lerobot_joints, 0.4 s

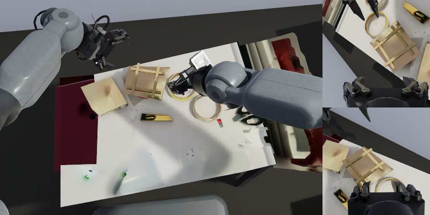R joints 11 49 -77 86 92 -25 15, 583 -82 99, 44 33 -84, 60 -80 -1, 51. L joints -11 -71 67 -41 9 -30 38, 676 68 117, 19 -46 -86, -57 66 -48, 89. Camera 114 6 1124, 35 -4 -94, -10 -99 0
{"right_j1.pos": 10.6, "right_j2.pos": 48.8, "right_j3.pos": -77.4, "right_j4.pos": 86.1, "right_j5.pos": 92.1, "right_j6.pos": -25.1, "right_j7.pos": 15.3, "right_grip.pos": 57, "left_j1.pos": -10.9, "left_j2.pos": -70.5, "left_j3.pos": 67.5, "left_j4.pos": -41.1, "left_j5.pos": 9.4, "left_j6.pos": -30.2, "left_j7.pos": 37.9, "left_grip.pos": 100}

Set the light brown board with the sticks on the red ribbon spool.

{"right_j1.pos": 14.9, "right_j2.pos": 45.8, "right_j3.pos": -79.8, "right_j4.pos": 89.2, "right_j5.pos": 94.0, "right_j6.pos": -26.0, "right_j7.pos": 15.2, "right_grip.pos": 67, "left_j1.pos": -13.0, "left_j2.pos": -68.1, "left_j3.pos": 67.0, "left_j4.pos": -43.9, "left_j5.pos": 8.4, "left_j6.pos": -29.7, "left_j7.pos": 40.3, "left_grip.pos": 100}
